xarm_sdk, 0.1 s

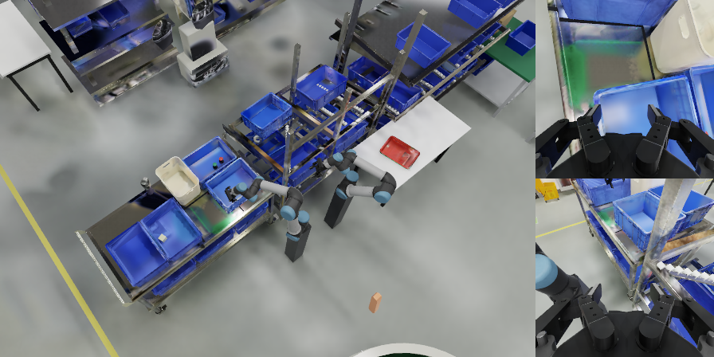R 209 26 923, 35 61 -71, 86 -50 0, 72. L 534 678 807, 37 29 -88, 92 -19 33, 68. Camera -705 1328 3835, 34 -30 -89, -65 -76 1
right.set_servo_cartesian([208.9, 25.7, 922.9, -179.7, -45.0, 59.7])
right.set_gripper_position(722)
left.set_servo_cartesian([534.4, 678.5, 806.8, 159.4, -19.7, 85.8])
left.set_gripper_position(678)

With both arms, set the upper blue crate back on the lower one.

right.set_servo_cartesian([208.8, 25.7, 922.7, -179.7, -45.0, 59.6])
left.set_servo_cartesian([522.1, 680.4, 803.5, 158.8, -19.2, 87.6])
left.set_gripper_position(679)
